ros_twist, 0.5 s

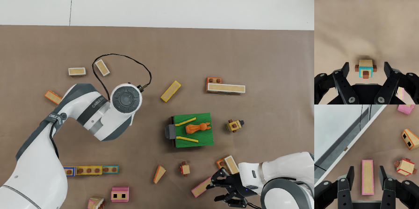R 248 -215 111, -39 58 -71, 83 56 0, 47. L 602 112 30, 18 13 -97, -58 81 0, 79. Camera 452 1 864, 15 -2 -99, 0 -100 2

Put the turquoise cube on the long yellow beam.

right_twist: {linear: {x: 0.003, y: -0.001, z: -0.001}, angular: {x: -0.01, y: 0.00, z: -0.01}}
right_gripper: {position: 0.046}
left_twist: {linear: {x: 0.001, y: 0.000, z: 0.001}, angular: {x: 0.01, y: 0.00, z: 0.00}}
left_gripper: {position: 0.079}
